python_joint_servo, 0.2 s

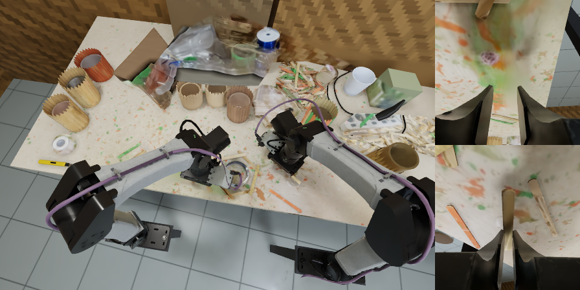R joints 32 107 76 -58 1 -23, 271 -161 49, 2 0 -100, 81 -58 2, 10. L joints -40 93 62 -59 0 60, 218 171 56, -1 0 -100, -99 17 1, 29. Camera 38 53 747, 39 6 -92, 15 -99 0
right.servo_j([0.556, 1.868, 1.329, -1.018, 0.013, -0.393])
right.gripper.move(0.010)
left.servo_j([-0.693, 1.631, 1.080, -1.028, 0.001, 1.050])
left.gripper.move(0.029)

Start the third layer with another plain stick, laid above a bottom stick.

right.servo_j([0.594, 1.909, 1.436, -1.104, 0.001, -0.332])
right.gripper.move(0.000)
left.servo_j([-0.550, 1.552, 1.036, -1.062, 0.000, 1.011])
left.gripper.move(0.030)
